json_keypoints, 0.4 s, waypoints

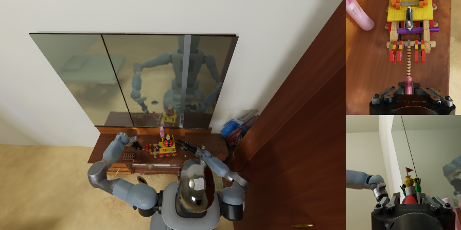R 516 63 241, 28 91 32, 95 -23 -21, 35. L 510 406 93, 16 -36 -92, -98 -16 -11, 15. Camera -124 76 1340, 66 2 -75, 3 -100 0
{"right": {"points": [482.3, -45.7, 203.0, 490.3, 69.2, 246.6, 542.5, 56.8, 235.1]}, "left": {"points": [490.2, 449.3, 202.8, 493.0, 402.9, 90.8, 526.9, 408.3, 94.8]}}

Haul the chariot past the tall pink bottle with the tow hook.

{"right": {"points": [482.3, -45.7, 203.0, 489.7, 69.3, 246.8, 543.2, 56.6, 235.0]}, "left": {"points": [489.6, 458.0, 189.3, 499.3, 412.9, 78.1, 518.9, 415.9, 80.3]}}
